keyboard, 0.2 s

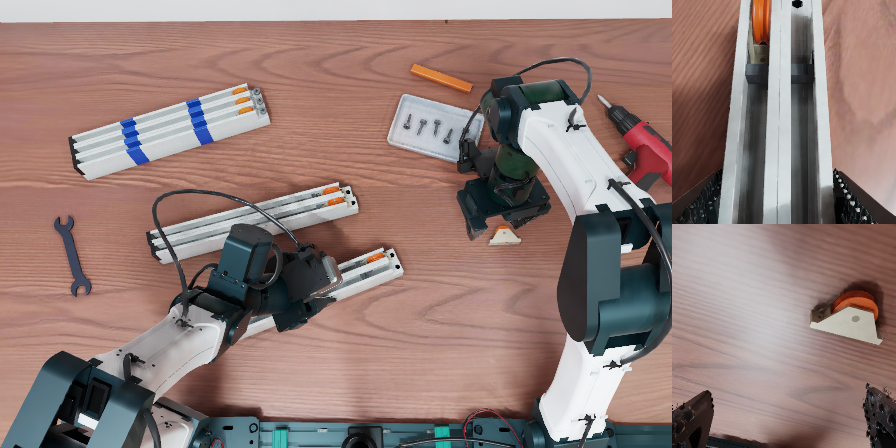R 210 818 289, -3 96 -28, 96 11 27, 71. L -54 858 208, 66 70 26, 36 0 -93, 42. Camera 900, -4 94 34, 100 4 0

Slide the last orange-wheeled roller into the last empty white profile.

R> d9 f5 s1 k2 e4 l2 L> x42
